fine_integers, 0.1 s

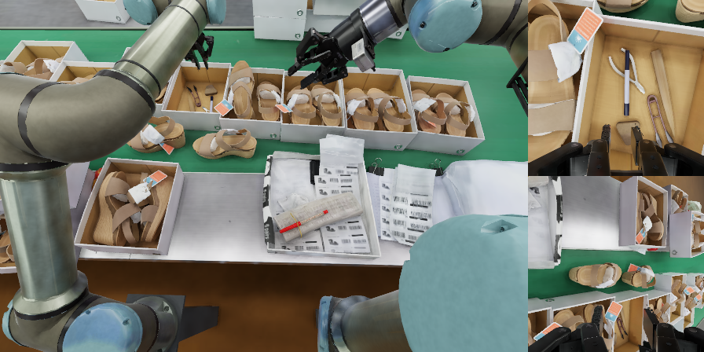R 548 -67 343, 0 71 -70, 0 70 71, 45. L 798 239 175, 1 -10 -99, -11 99 -10, 24. Camera 68 -3 757, 46 2 -89, 3 -100 -1
54768,-6749,34260,-64,-28989,-12067,4482,79837,23885,17491,-1708,31322,-1635,2394

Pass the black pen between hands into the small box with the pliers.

done
